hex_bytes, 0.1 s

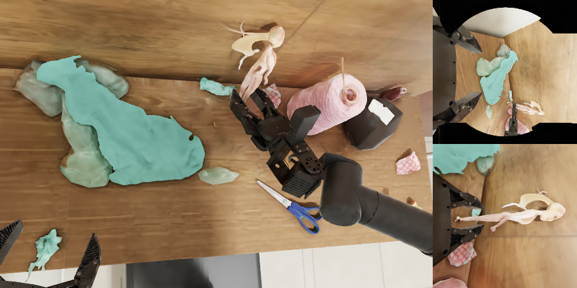R 222 619 230, -36 43 83, 93 16 32, 47. L -133 519 -54, 19 60 77, 98 -4 -21, 108. Camera 702, 23 96 15, 97 -24 0

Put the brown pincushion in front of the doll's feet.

8067FF77F7F98017FC2F6800800800800800800000
